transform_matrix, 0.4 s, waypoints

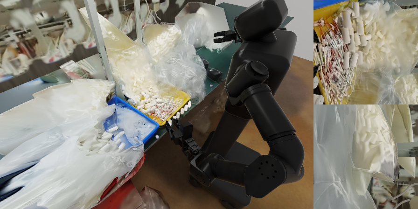R 370 -449 219, 90 34 -27, 35 -94 0, 94. L 253 314 47, 84 -51 -20, -52 -86 0, 29. Camera -10 805 765, 41 -56 -72, -81 -59 0
right matrix: 0.252 0.351 0.902 0.370 0.090 -0.936 0.339 -0.449 0.964 -0.004 -0.268 0.219; gripper: 0.094
left matrix: 0.170 -0.515 0.840 0.253 -0.100 -0.857 -0.506 0.314 0.980 0.002 -0.197 0.047; gripper: 0.029

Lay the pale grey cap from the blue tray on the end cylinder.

left matrix: 0.549 -0.377 0.746 0.243 -0.218 -0.926 -0.307 0.361 0.807 0.006 -0.591 0.070; gripper: 0.031
